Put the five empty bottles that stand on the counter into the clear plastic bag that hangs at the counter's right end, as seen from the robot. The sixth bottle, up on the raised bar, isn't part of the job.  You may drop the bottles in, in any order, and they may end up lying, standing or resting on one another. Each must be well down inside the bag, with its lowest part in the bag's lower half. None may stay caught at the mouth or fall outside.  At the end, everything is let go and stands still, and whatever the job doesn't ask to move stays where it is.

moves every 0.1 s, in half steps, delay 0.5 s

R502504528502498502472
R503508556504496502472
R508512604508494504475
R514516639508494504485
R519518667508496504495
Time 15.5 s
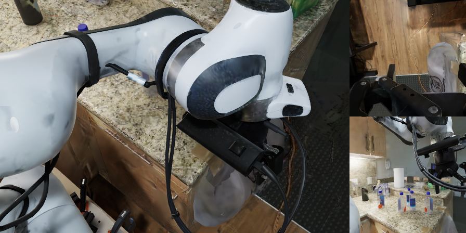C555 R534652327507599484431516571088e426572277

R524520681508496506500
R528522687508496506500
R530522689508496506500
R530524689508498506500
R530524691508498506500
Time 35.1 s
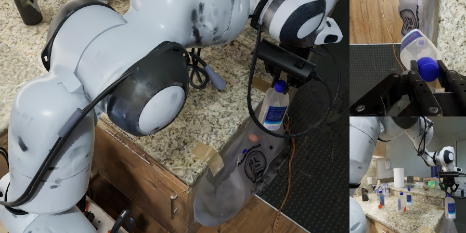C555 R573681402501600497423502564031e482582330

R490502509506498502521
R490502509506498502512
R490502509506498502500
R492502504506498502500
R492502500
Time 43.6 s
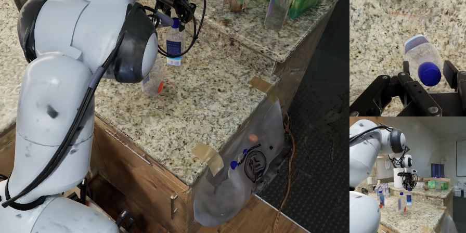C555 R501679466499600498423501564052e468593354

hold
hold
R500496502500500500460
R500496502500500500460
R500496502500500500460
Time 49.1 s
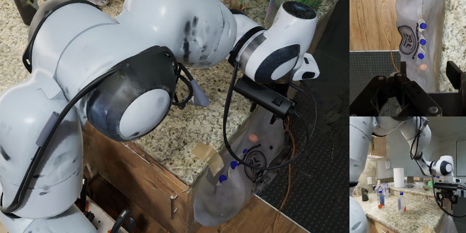C555 R562696391500600499423501564060e478578325

hold
hold
hold
hold
hold
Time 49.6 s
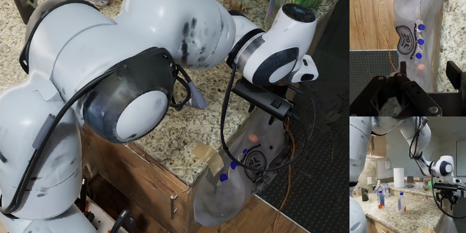C555 R562696390500600500423500563060e477577324

R483488511
R463474524
R428454542
R401436551
R375424559
R361418560494504500500
R357420558494504500500
R359426554492504500500
R361436552492504498500
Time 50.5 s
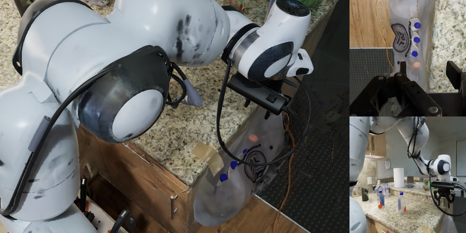C555 R557693395500600502422499562060e474576323

R365444551492504498500
R365452555492504496500
R365458557492504496500
R365466559492504496500
R365472563492506496500
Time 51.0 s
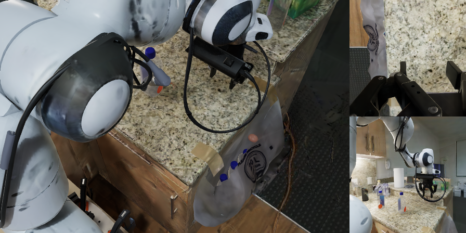C555 R529678412499600503422497562060e463571319

R379480561492506496500
R393486558492506496500
R420492546492504496500
R444498539492504496500
R475502525492506498500
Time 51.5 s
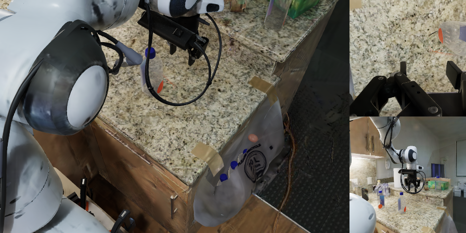C555 R501671425499600504421497562060e456570317

R495504516490506499500
R509502510490506499500
R510502507492504496500
R510500507492504496500
R510500505492504496500
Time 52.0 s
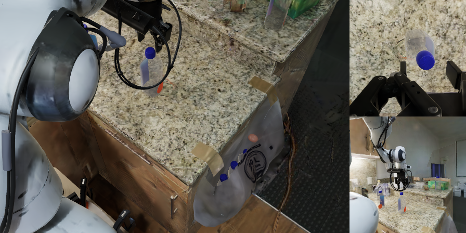C555 R483669433499600504421497562060e453570319

R506500506494504498500
R504500506
R502502504
hold
hold
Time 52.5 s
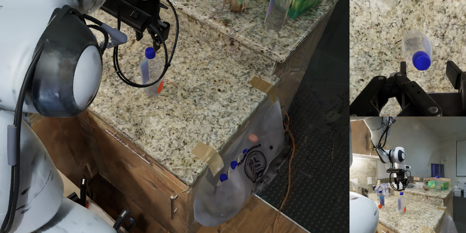C555 R483669434499600502422498562060e454570320

hold
R500498496
R500498496
R500498496
R500498496
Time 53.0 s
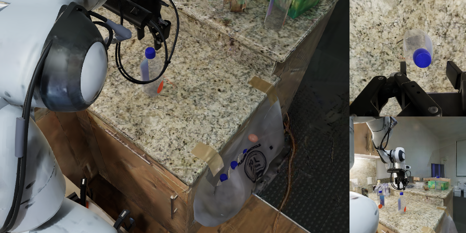C555 R483670435500600500423500564060e455571323

R498498496
R498498496
R498498496
R498498496
R500498496
hold
hold
hold
R498502496
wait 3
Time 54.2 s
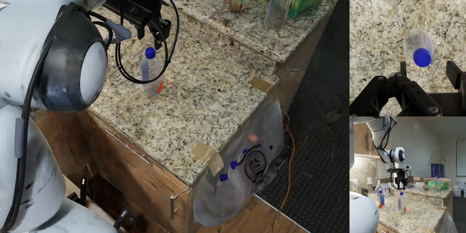C555 R484669435500600500423500564060e455571322

R500516502
R500534502
R500550502
R502560508
R503560514
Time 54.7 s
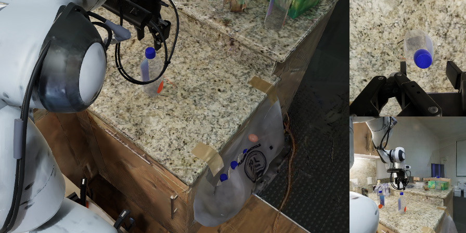C555 R483669434500600500423500564060e454571322

R505554516
R505538518
R505524520
R507514520504498498493
R507510520504498498493
R507510520504498498495
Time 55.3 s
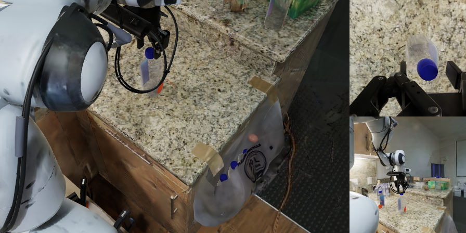C555 R483676432499600499423500564060e455571323

R505510518
R505510516
R503508512
R500504508
R500500506
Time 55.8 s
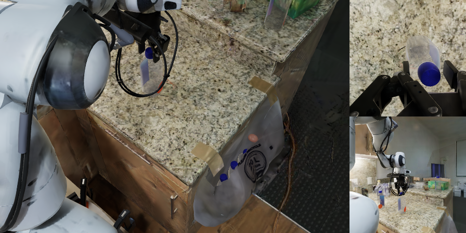C555 R483679432499600499423500564052e455571324

R500496504
R500494504
R500496502500500500460
R500498502498500500460
R500500500498500500460
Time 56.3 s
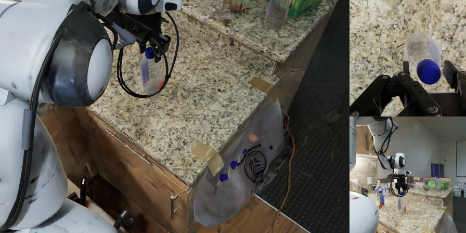C555 R483681434500600500422500563052e456572325

R500500498498500500460
R498500496498502500468
R498500496498502500468
R498500496498502500468
R498500496
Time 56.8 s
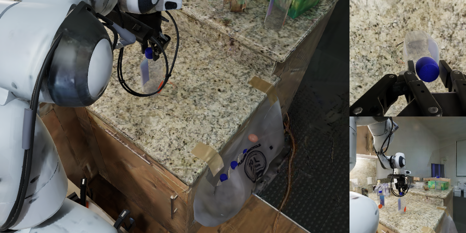C555 R484680435500600501422500563036e456572325

R498500496
hold
hold
hold
hold
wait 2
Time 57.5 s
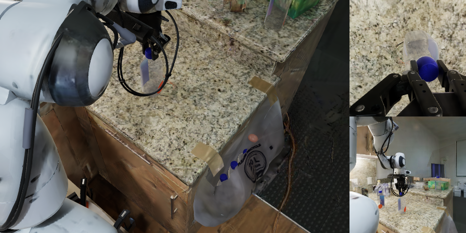C555 R483680435500600500422500563032e456572325

R502476498
R504450496
R517434489
R531422478
R558430457
R581442438
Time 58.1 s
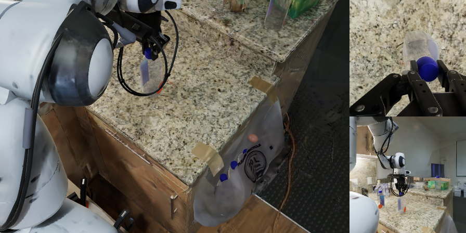C555 R483680434500600500423500564032e456572325

R610462414
R629478397504496502490
R638490382504494504490
R638496376504494504490
R634496377504494504490
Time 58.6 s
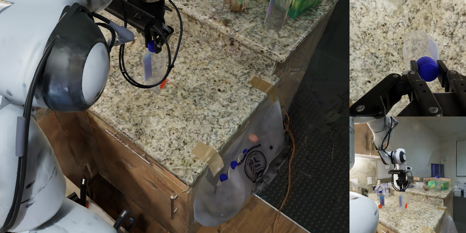C555 R488671432501600498424502565032e455571322

R630494379506496504490
R628494383506496504490
R630494385506494502490
R624500389506494502490
R621506395506494502490
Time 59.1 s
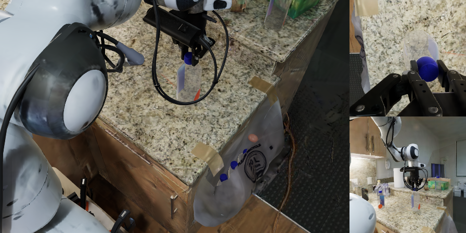C555 R514668415501600497424503565032e457569316

R602522416506494502490
R587536437506494502490
R562558467508494500490
R545574488508494500490
R526600503508496500490
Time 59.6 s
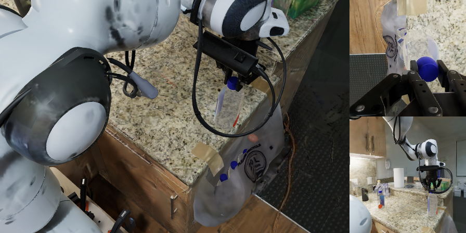C555 R541668393500600497424502565032e461569312

R511620509508496500490
R503618510510496499490
R500608508510496497490
R500568508510496497528
R500534508510496497528
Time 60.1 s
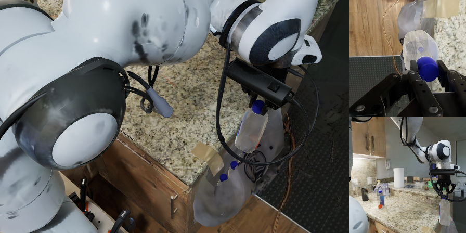C555 R554676381499600496424502565032e466570313

R500506508510496497528
R500494508512498497520
R500494508510498497511
R500494508510498497500
R498494502508498500500
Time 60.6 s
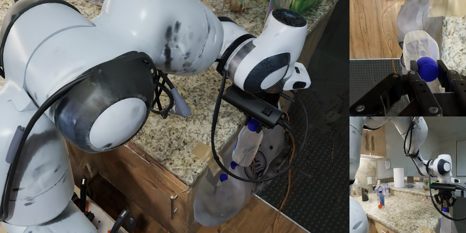C555 R555696381499600495423502564039e472574320

R496496498506498500500
R496496494
R498498492
R500498494
hold
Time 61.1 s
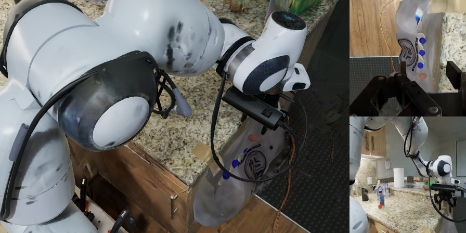C555 R555696383500600498423501564060e472574320

hold
hold
hold
hold
hold
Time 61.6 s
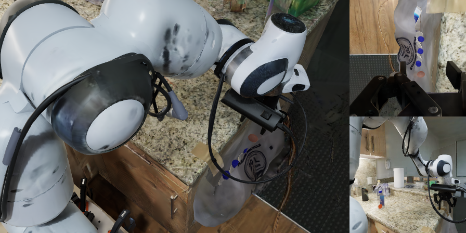C555 R555696382500600500423500563060e471573319

R479492515
R457484528
R421468552
R388454568
R362444578
R348438578
R346438574
R350442570494504500500
R353448568494504498500
R355452568494506498500
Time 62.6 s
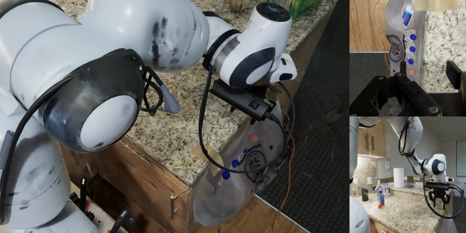C555 R546692390500600502422499562060e467572318

R357456568494506498500
R360456570494506498500
R360458576494504498500
R362458580494504498500
R362462584492506498500
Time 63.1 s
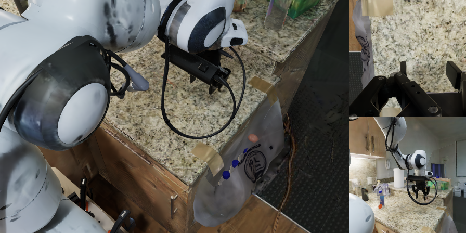C555 R518682408499600503421498562060e458569314

R363466588492506498500
R365472591492506498500
R367480595492506498500
R369486599492506498500
R369492601492504498500
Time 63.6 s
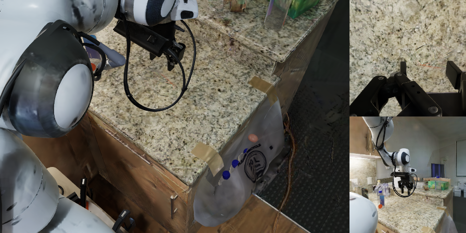C555 R490675423500600503421498561060e452569315

R369496603492504496500
R367498605492506496500
R377502601492506496500
R387506594492506496500
R414508579492506496500
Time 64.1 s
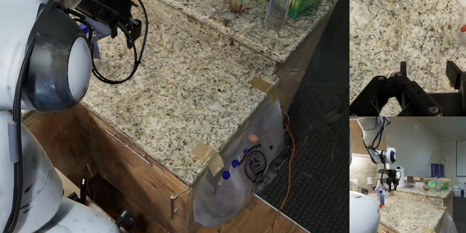C555 R459669440498600504421497562060e450571322

R435510566492506496500
R466508546492506496500
R490504531494506494500
R503502518494506494500
R507500510494506494500
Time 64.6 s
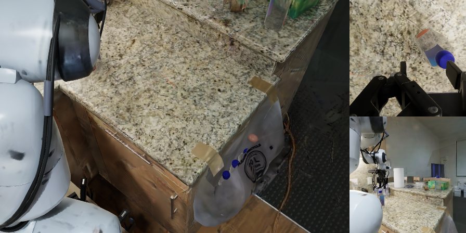C555 R436668454498600503421497561060e450575334

R504500506494506494500
R504502504496506494500
R502502506496504496500
R500504504
R498502504
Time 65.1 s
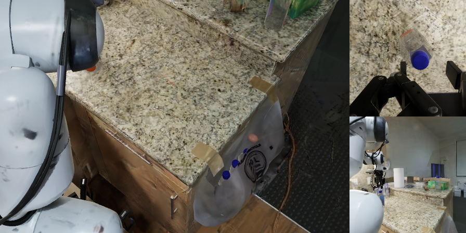C555 R429669460498600502421497561060e449580342

hold
hold
hold
hold
R502500496
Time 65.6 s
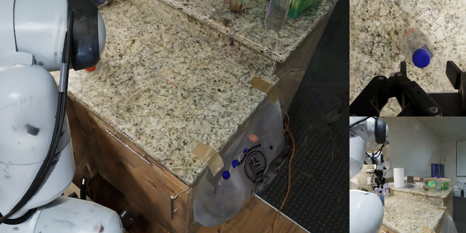C555 R430669461500600500423500563060e449581344

R502500496
R502500496
R502500496
R502500496
R502500496
R502500496
R502500496
R502500496
R502500496
R502500496
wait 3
R504514498
R506532496
R506548498
R506558502
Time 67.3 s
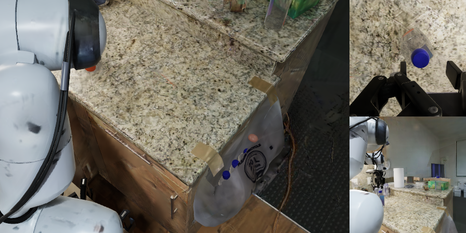C555 R430670461500600499423500563060e449582345

R504556506
R503550510
R501536514
R501524518
R501514518504500500493
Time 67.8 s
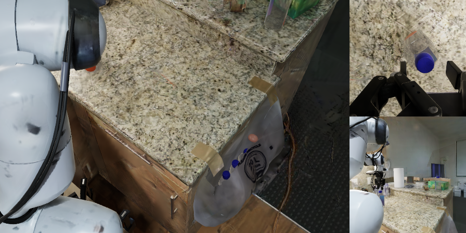C555 R430674459500600498423501563060e449581344

R501510520504500500493
R499510520504500500495
R499510520
R499510516
R499508512
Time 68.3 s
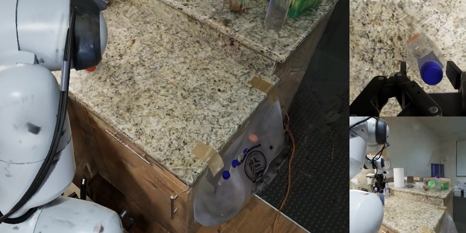C555 R431679458500600498423501563057e450581344

R499504510
R498500506
R498496506
R498494504
R498496502500502500460
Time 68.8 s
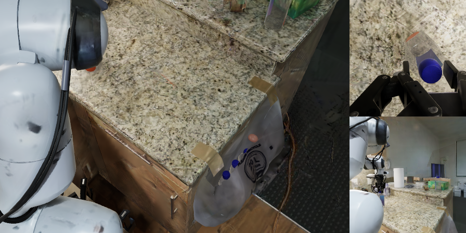C555 R431681459500600500422500563052e450582345

R498498500500500500460
R498500498498502500460
R500502498498500500460
R500502498498500500468
R500500496498500500468
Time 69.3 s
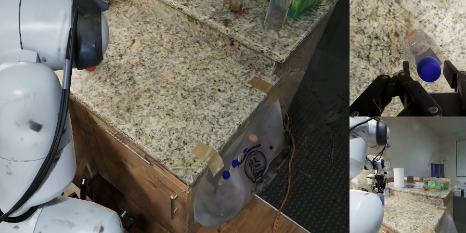C555 R431681460500600500422500563051e450582346

R500500496498500500468
R500500496
R500500496
R500500496
hold
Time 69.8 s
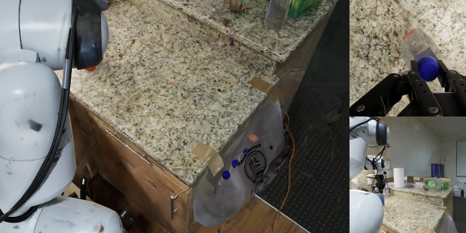C555 R431680461500600500423500563031e450582346

hold
hold
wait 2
R502478498
R504454496
R513436489
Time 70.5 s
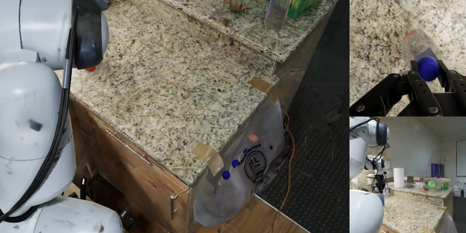C555 R431680460500600500423500563031e450582346

R523424483
R546428463
R565438446
R596458423
R619476399
R634488383
R639492374
